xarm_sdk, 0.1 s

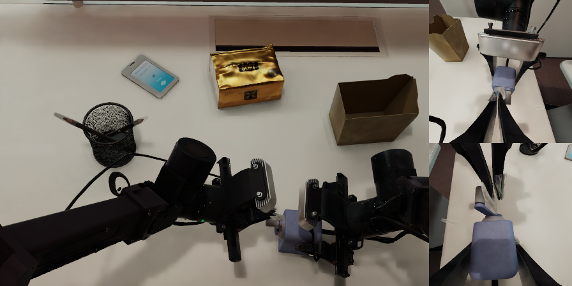R 336 -160 50, 4 70 -71, 100 -8 -2, 57. L 342 -93 98, 12 -87 -49, -99 -14 2, 5. Camera 27 4 866, 50 0 -87, 5 -100 3
right.set_servo_cartesian([335.5, -160.1, 50.0, -178.3, -44.6, 84.2])
right.set_gripper_position(555)
left.set_servo_cartesian([342.4, -93.2, 97.9, 178.1, -60.9, -80.3])
left.set_gripper_position(48)

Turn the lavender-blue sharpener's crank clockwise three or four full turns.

right.set_servo_cartesian([335.4, -160.0, 50.0, -178.3, -44.6, 84.1])
right.set_gripper_position(437)
left.set_servo_cartesian([314.6, -94.0, 98.5, 178.2, -61.1, -79.8])
left.set_gripper_position(47)
